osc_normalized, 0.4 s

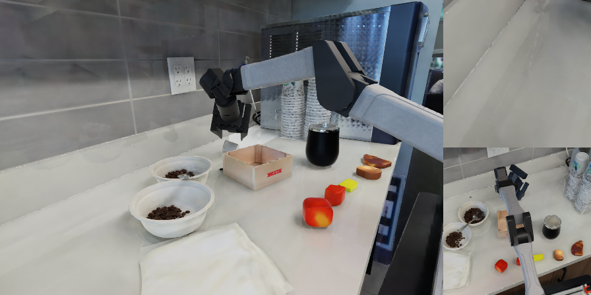R 630 -107 58, 47 -68 -57, -85 -51 -9, 65. Camera 103 481 280, 66 -68 -31, -72 -69 -4

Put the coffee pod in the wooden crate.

[-0.015, -0.008, -0.085, 0.004, 0.029, -0.010, -0.81]
